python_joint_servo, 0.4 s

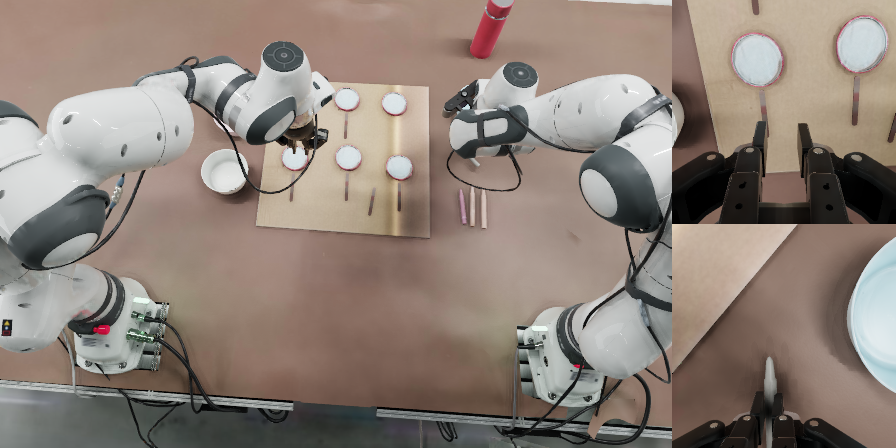R joints 40 21 -13 -135 21 159 -35, 470 -306 29, 4 6 -100, 69 -72 -1, 9. L joints -89 15 41 -125 -14 137 -36, 377 112 157, 1 -2 -100, -6 -100 2, 24. Camera -150 0 1206, 31 2 -95, 7 -100 1
right.servo_j([0.692, 0.373, -0.231, -2.360, 0.362, 2.769, -0.618])
right.gripper.move(0.009)
left.servo_j([-1.546, 0.257, 0.711, -2.180, -0.237, 2.383, -0.626])
left.gripper.move(0.024)

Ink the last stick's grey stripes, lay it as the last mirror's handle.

right.servo_j([0.747, 0.184, -0.312, -2.412, 0.223, 2.673, -0.516])
right.gripper.move(0.000)
left.servo_j([-1.520, 0.413, 0.583, -2.026, -0.317, 2.368, -0.698])
